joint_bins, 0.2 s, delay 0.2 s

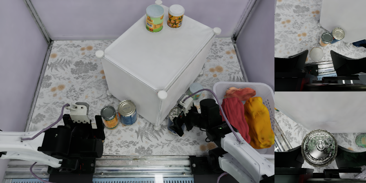R joints 19 46 14 -7 -29 -15, 190 -154 70, 48 70 -54, 79 -61 -8, 86. L joints -93 42 43 -80 -58 -84, 123 201 181, 86 -12 -50, -8 -99 9, 86. Camera -178 4 945, 51 2 -86, 1 -100 -2

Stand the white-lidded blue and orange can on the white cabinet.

127 125 132 132 128 129 132 129 128 128 129 128 130 255
